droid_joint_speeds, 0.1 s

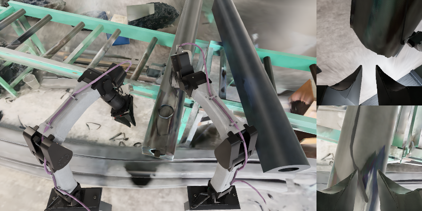R joints 25 104 106 -42 22 17, 464 -155 950, 80 -4 -60, -4 -100 1, 31. L joints -30 107 113 -86 28 -31, 249 56 931, -9 -49 -87, -1 -87 49, 21. Camera -86 -31 1563, 55 -3 -83, -2 -100 3

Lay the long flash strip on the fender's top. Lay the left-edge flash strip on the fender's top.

[0.00, 0.00, 0.01, 0.00, 0.00, 0.00, 0.64, 0.02, -0.04, -0.03, 0.02, 0.00, 0.02, 0.75]
